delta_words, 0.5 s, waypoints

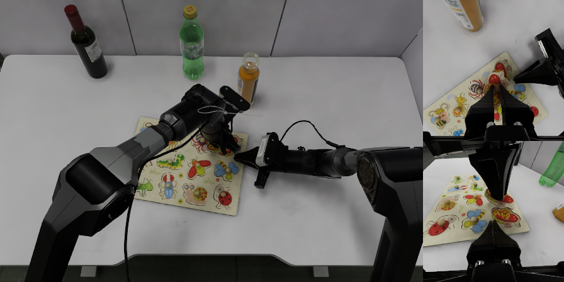R 81 830 353, -85 46 25, 28 0 96, 0. L 27 790 385, 16 98 13, 70 -2 -71, 11. Camera 847, 1 90 43, 100 -1 0

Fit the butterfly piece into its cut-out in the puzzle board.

R right 3 down 7 near 3 tipnear 1 tipright 1 L right 19 down 12 away 3 tipaway 1 ccw 4 close 11
